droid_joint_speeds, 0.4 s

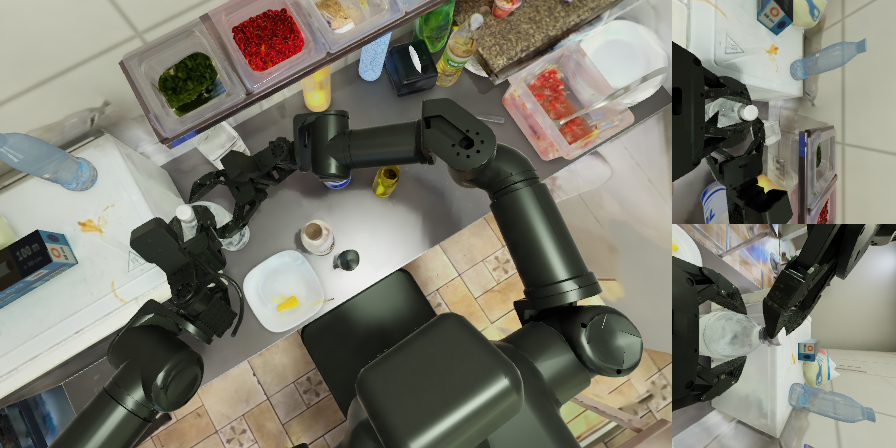R joints 92 -166 -70 -70 -81 -8 30, 503 222 253, 0 95 -31, 100 0 0, 79. L joints 31 118 31 -141 133 -4 58, 497 213 330, 79 2 -62, 2 -100 1, 33. Camera 238 29 1006, 14 -8 -99, -51 -86 0

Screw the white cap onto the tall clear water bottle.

[0.00, 0.00, 0.00, 0.00, 0.00, 0.00, 0.00, 0.32, 0.05, 0.01, -0.01, 0.00, -0.04, -0.05, 0.00, 0.77]
